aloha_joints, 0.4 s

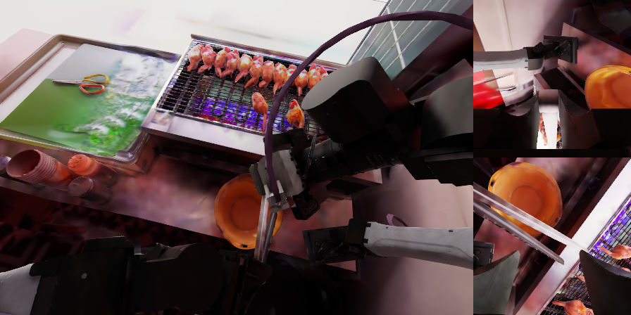R joints 56 75 88 -74 -12 -51, 148 -101 359, 9 51 -85, 92 28 26, 85. L joints -89 66 53 -22 22 97, -24 -33 324, -36 -76 -53, 10 54 -84, 22. Camera 32 25 702, 42 -9 -90, -10 -99 5
[-1.551, 1.155, 0.926, -0.387, 0.391, 1.690, 0.25, 0.975, 1.303, 1.527, -1.285, -0.216, -0.897, 0.98]

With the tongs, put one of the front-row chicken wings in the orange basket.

[-1.552, 1.153, 0.928, -0.383, 0.374, 1.687, 0.00, 0.825, 1.355, 1.566, -1.302, -0.289, 0.099, 0.97]
